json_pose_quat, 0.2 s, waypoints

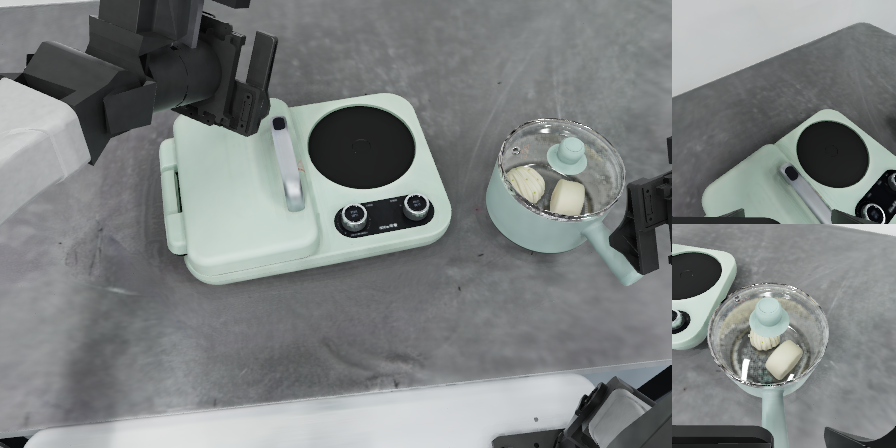R 210 -396 151, 73 19 -65, 28 -96 3, 74. L 379 55 240, 69 -45 -57, -55 -84 0, 74. Camera -116 7 760, 52 -7 -85, -12 -99 1
{"right": {"position": [0.210, -0.396, 0.151], "rotation": [0.044, -0.899, -0.135, -0.415], "gripper": 0.074}, "left": {"position": [0.379, 0.055, 0.240], "rotation": [0.133, 0.847, -0.254, 0.447], "gripper": 0.074}}

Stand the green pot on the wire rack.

{"right": {"position": [0.197, -0.385, 0.153], "rotation": [0.070, -0.902, -0.145, -0.400]}, "left": {"rotation": [0.131, 0.848, -0.256, 0.446]}}
